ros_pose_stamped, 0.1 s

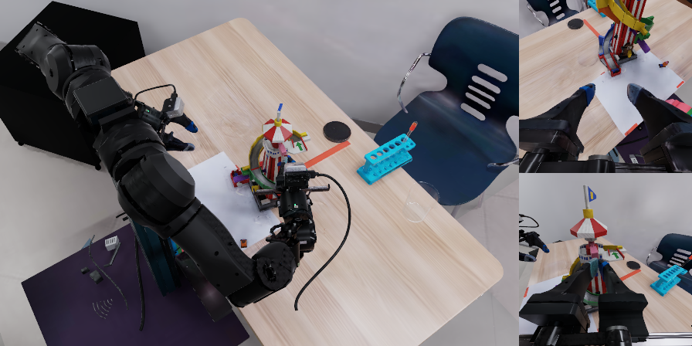R 326 -79 221, 49 87 0, 87 -49 -1, 0. L 202 147 147, 66 -51 -55, -61 -79 0, 51. Camera -98 -572 1094, 33 47 -82, 83 -56 1
right_pose: {position: {x: 0.3260, y: -0.0795, z: 0.2211}, orientation: {x: -0.613, y: -0.353, z: -0.609, w: 0.358}}
right_gripper: {position: 0.0000}
left_pose: {position: {x: 0.2022, y: 0.1471, z: 0.1472}, orientation: {x: 0.834, y: -0.285, z: 0.448, w: 0.153}}
left_gripper: {position: 0.0509}

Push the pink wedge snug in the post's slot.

right_pose: {position: {x: 0.3271, y: -0.0780, z: 0.2206}, orientation: {x: -0.614, y: -0.351, z: -0.609, w: 0.358}}
left_pose: {position: {x: 0.2021, y: 0.1471, z: 0.1471}, orientation: {x: 0.834, y: -0.285, z: 0.448, w: 0.153}}
left_gripper: {position: 0.0523}
